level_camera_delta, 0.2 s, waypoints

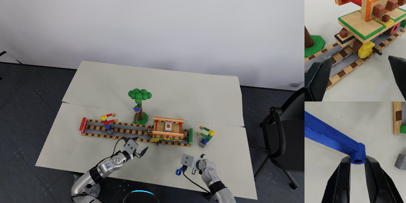R 230 1020 214, -13 93 34, 30 -29 91, 15. L -41 968 296, 66 36 66, 71 -1 -70, 70. Camera 1073, 1 87 49, 100 -1 0

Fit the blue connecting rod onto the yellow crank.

R475499505504516518485 L498500501500499500499
